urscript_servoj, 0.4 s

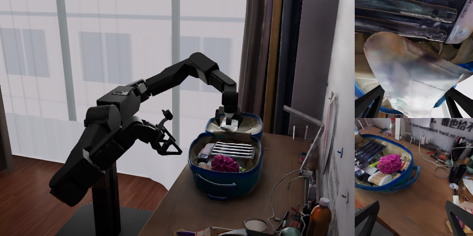R joints -11 69 -25 -122 -88 -1 74, 472 -352 269, 74 40 -54, 48 -88 1, 99. L joints 115 -22 -124 74 106 -41 -85, 608 157 170, -2 25 -97, -100 -10 0, 86. Torso joints 160. Base. Camera 786 -1543 827, -23 91 -34, 97 25 0
servoj([-0.1895, 1.1968, -0.4283, -2.1368, -1.5435, -0.0109, 1.2830]) # right
rq_move(3) # right
servoj([1.9987, -0.3795, -2.1590, 1.2964, 1.8436, -0.7106, -1.4763]) # left
rq_move(36) # left
set_torso([0.160])
set_base([0.000, 0.000, 0.0000])

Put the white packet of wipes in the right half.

servoj([1.9752, -0.2656, -2.1530, 1.2195, 1.8963, -0.6961, -1.5061]) # left
rq_move(136) # left
set_base([0.000, 0.000, -0.0002])
